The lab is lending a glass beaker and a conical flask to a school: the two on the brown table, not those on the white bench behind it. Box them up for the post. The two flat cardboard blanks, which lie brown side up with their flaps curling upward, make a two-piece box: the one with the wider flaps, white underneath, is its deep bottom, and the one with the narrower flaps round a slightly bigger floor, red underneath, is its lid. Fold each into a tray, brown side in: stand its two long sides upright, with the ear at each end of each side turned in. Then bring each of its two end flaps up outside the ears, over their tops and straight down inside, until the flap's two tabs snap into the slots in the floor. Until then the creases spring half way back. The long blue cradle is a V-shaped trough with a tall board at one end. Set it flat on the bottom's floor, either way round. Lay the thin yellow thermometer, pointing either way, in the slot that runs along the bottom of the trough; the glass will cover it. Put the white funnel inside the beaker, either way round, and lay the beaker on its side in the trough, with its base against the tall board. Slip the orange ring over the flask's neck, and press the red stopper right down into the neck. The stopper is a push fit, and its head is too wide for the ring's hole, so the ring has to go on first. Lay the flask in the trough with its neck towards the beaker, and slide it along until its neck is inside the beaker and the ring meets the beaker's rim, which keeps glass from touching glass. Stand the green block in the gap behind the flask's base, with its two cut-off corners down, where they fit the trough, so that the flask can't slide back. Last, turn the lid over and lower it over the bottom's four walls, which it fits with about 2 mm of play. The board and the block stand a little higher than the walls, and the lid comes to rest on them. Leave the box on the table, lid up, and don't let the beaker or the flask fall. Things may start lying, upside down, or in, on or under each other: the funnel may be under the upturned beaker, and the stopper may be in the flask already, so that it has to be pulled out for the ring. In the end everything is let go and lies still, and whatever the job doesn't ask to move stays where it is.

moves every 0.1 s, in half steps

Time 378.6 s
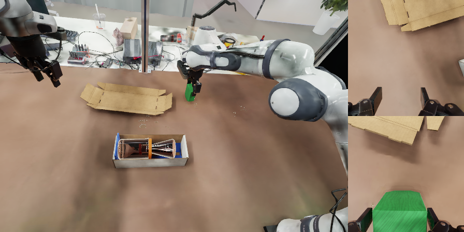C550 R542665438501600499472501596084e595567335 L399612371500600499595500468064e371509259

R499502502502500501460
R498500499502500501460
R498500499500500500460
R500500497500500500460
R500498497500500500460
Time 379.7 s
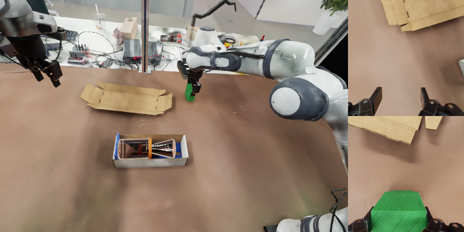C550 R542665438500600500472500596073e595566334 L399612371500600499595500468064e371509259

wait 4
R499468492
R497436485
R493414452500502497490
R488402420501504493490
R488412399499506492490
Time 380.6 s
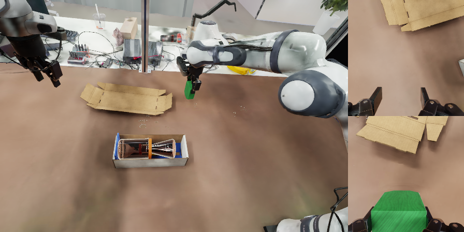C550 R539656433500600500473500596073e596557331 L399612371500600499595500468064e371509259

R490426390500506490490
R493440393502506491490
R504458417504504493490
R505466421504506493490
R503468422505506491490
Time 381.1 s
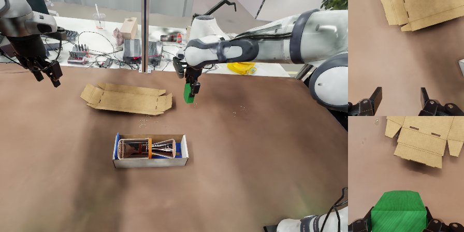C550 R536647415505600499476502597073e596540321 L399612371500600499595500468064e371509259

R500470428505506491490
R494468422505506491490
R492466418505506491490
R492464418506508492490
R492464416506508492490
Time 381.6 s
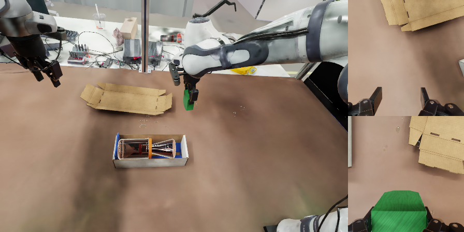C550 R533644399510599500479503598073e596531312 L399612371500600499595500468064e371509259

R490464414505508494490
R490464414505508494490
R489466416505508494490
R489466416506508492490
R489466419506508492490
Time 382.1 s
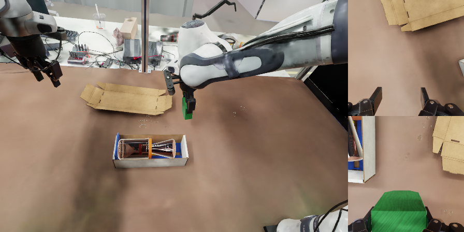C550 R530640381515599500483502599073e597524303 L399612371500600499595500468064e371509259

R491466417506508492490
R489466416505508491490
R493468427504508493490
R492472426504506493490
R493476424502506494490
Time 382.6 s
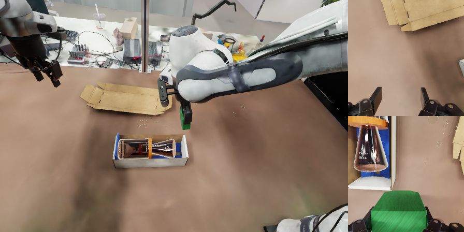C550 R526637364518598502486501599073e598519295 L399612371500600499595500468064e371509259

R493478424502506494490
R494480435502506494490
R495482446502504494490
R496486458501504496490
R497488466501504496490
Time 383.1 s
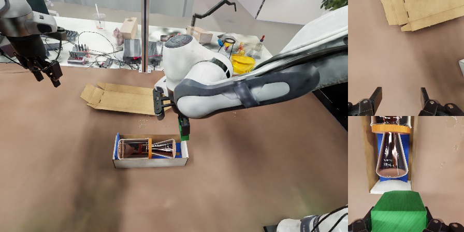C550 R524637351521598502488501599073e599516289 L399612371500600499595500468064e371509259

R496488473
R497488479
R494486485
R495484488
R493484489
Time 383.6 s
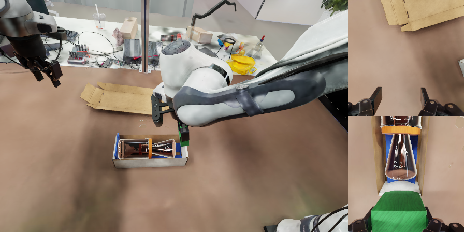C550 R524637345522598502488501599073e599516288 L399612371500600499595500468064e371509259

R493484489501504498490
R492486491
R493486496
R494484501
R495484506
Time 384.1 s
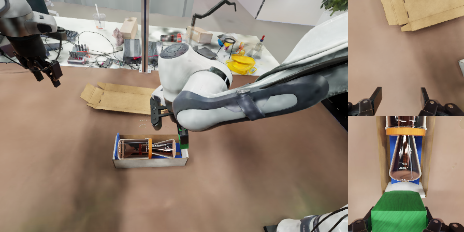C550 R523638343522598502489501599073e599515287 L399612371500600499595500468064e371509259

R495484509
R495484509
R495484509
R495484509
R496486507
R496492507
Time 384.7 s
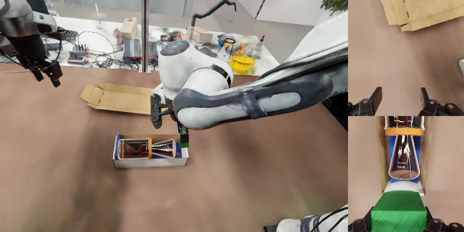C550 R523636343522597502489500599073e600515286 L399612371500600499595500468064e371509259

R495496506
R496502502
R496504502
R496506499
R496506499
R496506499
R497506500
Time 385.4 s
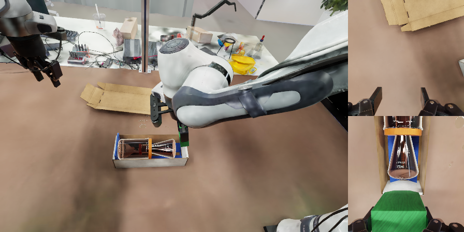C550 R523635344523597502490500599073e600515286 L399612371500600499595500468064e371509259

R497504500
R497504500
hold
hold
hold
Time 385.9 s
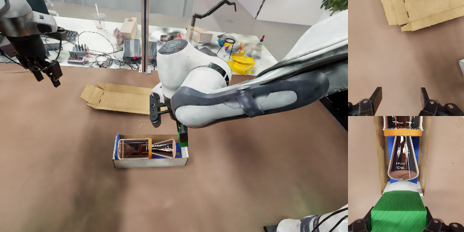C550 R523636344523597502490500599073e599516287 L399612371500600499595500468064e371509259

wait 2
R500512500
R498524499501500498490
R497536500
R496544502503502497490
R492548504
R491548505505502497490
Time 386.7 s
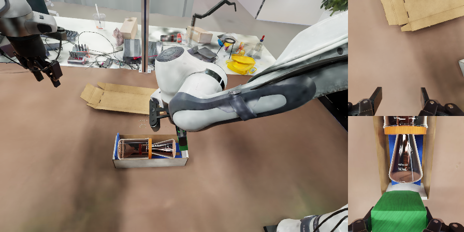C550 R523641342524597500491503600073e597517289 L399612371500600499595500468064e371509259

R491534508507500498490
R491520511508500499490
R487510513507498501490
R483504512507498504490
R478502511506498505490
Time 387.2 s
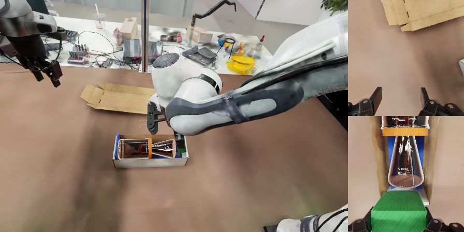C550 R522645342525597500492503600073e595519291 L399612371500600499595500468064e371509259

R477504509506498505490
R481506507505500504490
R486506507506500502490
R494510508505500509490
R499512507503500518490
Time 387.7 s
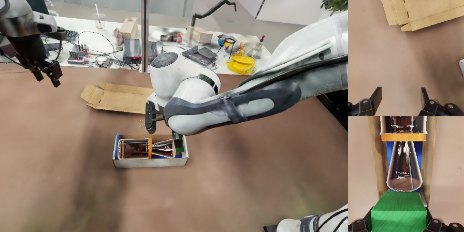C550 R520645343523597500492502600073e595519291 L399612371500600499595500468064e371509259

R505514507502500525490
R513514503501498530490
R518508500502498533490
R521504497502498533490
R522510492503496528490
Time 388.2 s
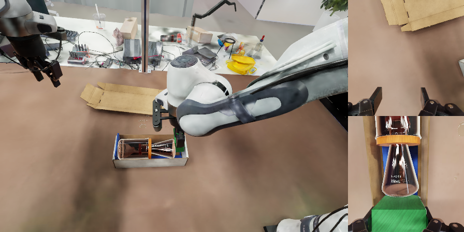C550 R520649345509600499493502600073e598517291 L399612371500600499595500468064e371509259

R520520491503496521490
R517532488504496514490
R516538487502496510490
R513530490502496507490
R509530495502498504490
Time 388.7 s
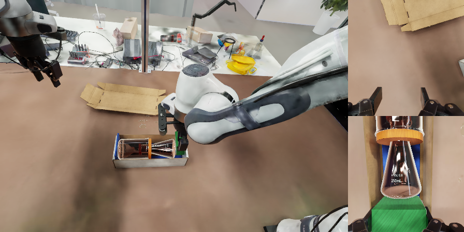C550 R522654344503600499492501600073e599517291 L399612371500600499595500468064e371509259

R507530498
R506528499
R506528499503498505490
R507522501503498505490
R506520502505498504490
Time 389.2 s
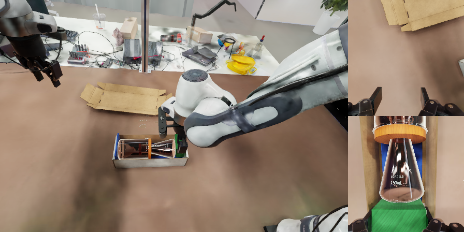C550 R522658344502600499493502600073e598518292 L399612371500600499595500468064e371509259

R506520502505496504490
R506522502505496504490
R506520502505496504490
R506518502505496504490
R506514502505496504490
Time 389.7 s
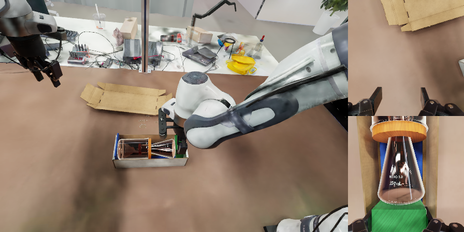C550 R522660344502600498493502600073e597519293 L399612371500600499595500468064e371509259

R504510501505496504490
R504508501505496504490
R504508501505496504490
R506506499
R506504499
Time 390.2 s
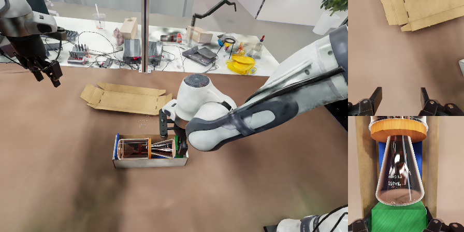C550 R522661344500600500492500600073e597519293 L399612371500600499595500468064e371509259

R505500497
R504498498
R504496498
R504496498
R504496498
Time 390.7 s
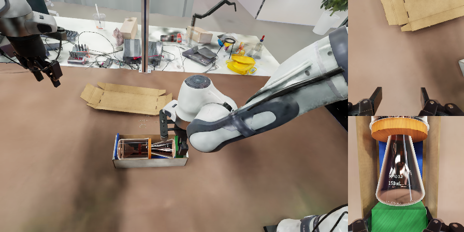C550 R522661344500600501491499600073e597519294 L399612371500600499595500468064e371509259

R504496498
R504496498
R504496498
R504496498
R504496498
R504496498
R504496498
R503496500
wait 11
R500502500498500499514
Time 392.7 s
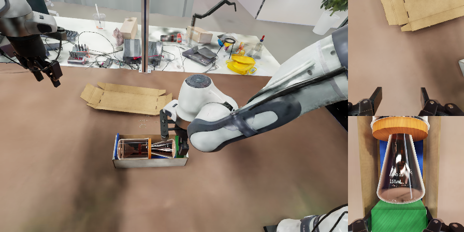C550 R523661344500600501491500600073e598518293 L399612371500600499595500468064e371509259

R500502500498500499509
R500502500498500499509
R496500502
R490500502
R490502502
R490502502
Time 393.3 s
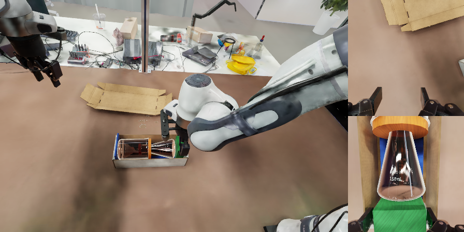C550 R524661344501600500491500600082e598518293 L399612371500600499595500468064e371509259

R492502501
R493504499
R494504498
R494504498
R494480498
R494454498
R497432497
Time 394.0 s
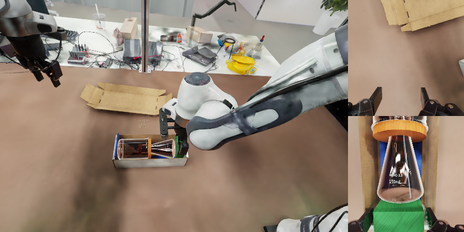C550 R522658344501600500491500600082e598518293 L399612371500600499595500468064e371509259

R503412497
R507428495
R509452495
R512476495
R512492495
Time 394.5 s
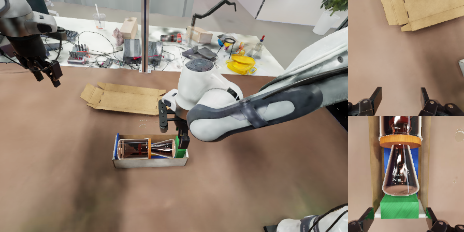C550 R521649344501600501490499600082e602515288 L399612371500600499595500468064e371509259

R512498495
R512498495
R511498496
R509498495
R507498495
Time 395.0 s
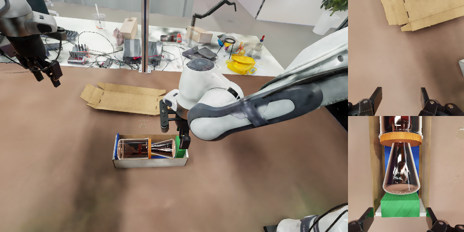C550 R522649344501600500491501600082e602515288 L399612371500600499595500468064e371509259

R505496497
R503496497
hold
hold
hold
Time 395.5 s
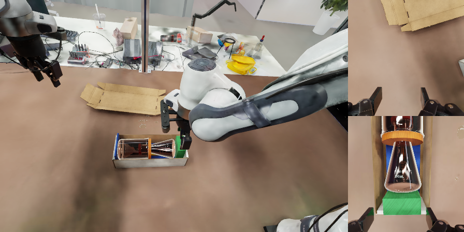C550 R523648343501600500491500600082e603514287 L399612371500600499595500468064e371509259

hold
hold
R505474512500500503494 L514512509503488497500
R513448521502500504494 L526522516504474495500
R516442524502500504494 L529524519504472495500
R531450541499500507481 L536530522505470494500
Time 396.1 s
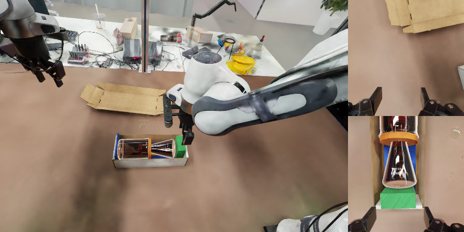C550 R524643346499600500491500600076e605513286 L401613372500600500598500478064e371509260

R543466554500500510481 L541532523505468491500
R556482567498498512481 L542532524505466491500
R564492576499498514469 L545532524506464489495
R562496582500498516478 L546532525506464489495
R556496583502498517481 L546532525506464489500
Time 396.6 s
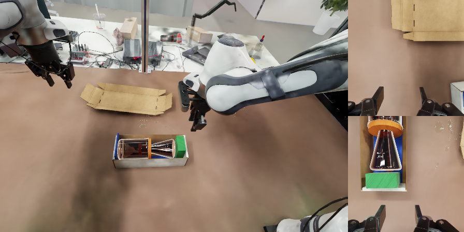C550 R534639358491600498490502600045e610512285 L406618375502600504600498498059e373510264

R555494582502498517469 L546532525506464489500
R553494583502498517479 L546532525506464489500
R553492583503498515481 L546532525506464489500
R554492586503500515470 L546532525506464489500
R551490589502500517479 L546530525505462488500
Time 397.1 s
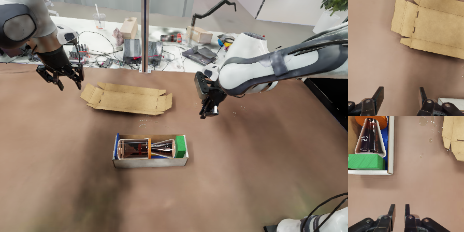C550 R546638371481598496490502599014e614512288 L412623378505600507598494519059e375512268

R548490592502498517482 L545530527505462488500
R529494571503498513490 L550534531506458489495
R512500549501498506500 L554538535506454489495
R495506527 L559542536507450488500
R486510517 L559544538507448488500
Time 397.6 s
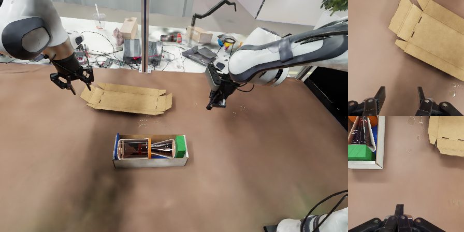C550 R553636380475597498490499599000e615512289 L420629382507599512589489544054e378514272

R487510515 L556544542507446488500
R487510515 L554544542509446489500
R489508514 L552544543509446489500
R491506511 L550544544508446491500
R496504507 L548542545509446492494
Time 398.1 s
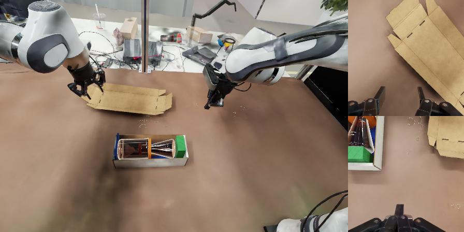C550 R551637381475597497489500599000e614513292 L430637387508598517569482570053e383519278

R502500504 L547542547509446492494
R504498501 L547542547511446493495
R504496498 L547542547511448493500
R503496497 L549542548511448493500
R503498497 L549542548511448493500
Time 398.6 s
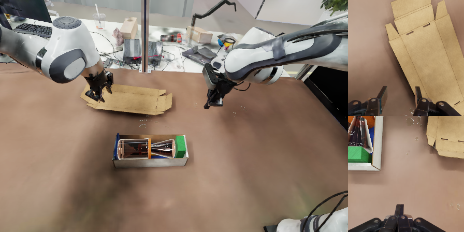C550 R551637382475597497489500599000e614513293 L438644392506597523541477588047e390524283

R503498497 L544540547511450493500
R503498497 L541536544511456493500
R503498497 L534530541509462495500
R503498497 L522520533508474496500
R503498497 L516514531510478498495
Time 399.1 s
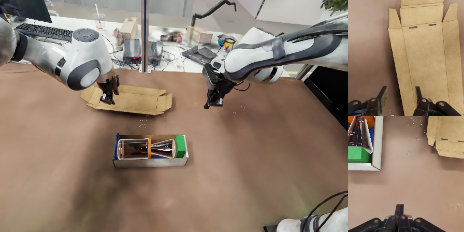C550 R551637382475597497489500599000e614513293 L445650396504596526518474595047e398530286

R503498497 L514510530508480499495
R503498497 L514510527507482498500
R503498497 L515510526507482498500
R503498497 L514512524507484498500
R504500495 L514512524507482498500
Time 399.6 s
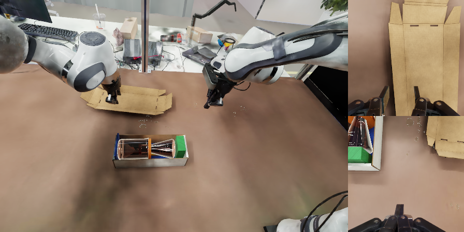C550 R551637382475597497489500599000e614513292 L447652398502596528508472596042e401533287

R504500495 L511510522507486498500
R504502495 L507506519506490499500
L504504517506494499500
L503500515506496499500
L500500513
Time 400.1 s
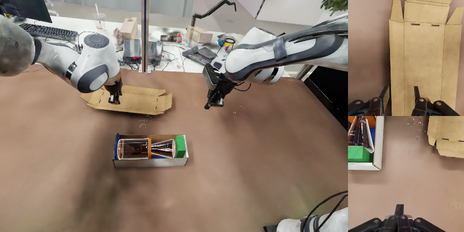C550 R551637381475597497489500599000e614513292 L449653399501596529504471596042e403534288

L501498511
L502500510
L502500507
L502502504
hold
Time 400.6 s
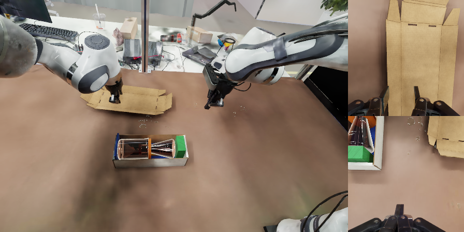C550 R551637381475597497489500599000e614513292 L449653401501595531503469595042e404535287

hold
hold
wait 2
L500530497
L500560497
L500576497
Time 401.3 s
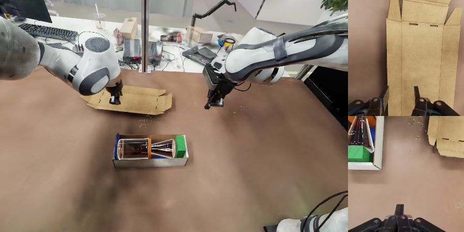C550 R551637381475597497489500599000e614513292 L449657401501595531502469595042e405537288

L500582497
L501574498
L504560501
L506542502
L507532504
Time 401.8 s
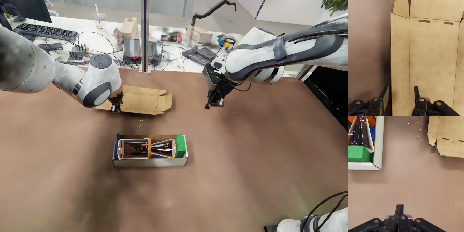C550 R551637381475597497489500599000e614513292 L448670400500595531503469595042e408543292

L507526504
L506524502
L506524502
L506524502
L506522502
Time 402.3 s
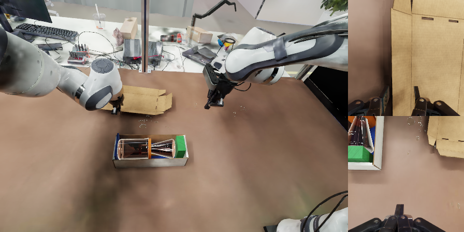C550 R551637382475597497489500599000e614513292 L448674401500595531503469595042e409546293

L506522502
L504516501
L504510501
L504506501
L506502499
